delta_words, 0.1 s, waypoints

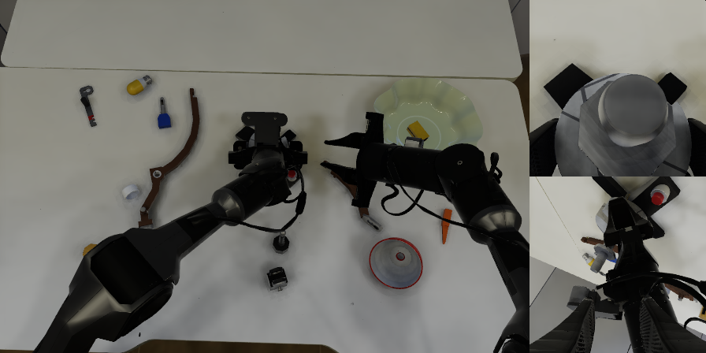R 112 677 315, -65 63 43, -15 45 -88, 27. L 7 813 393, 1 77 63, 100 0 -1, 78. Camera 863, 0 93 38, 100 0 0

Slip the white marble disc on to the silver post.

R right 0 cw 1 open 1 L tipright 1 close 42
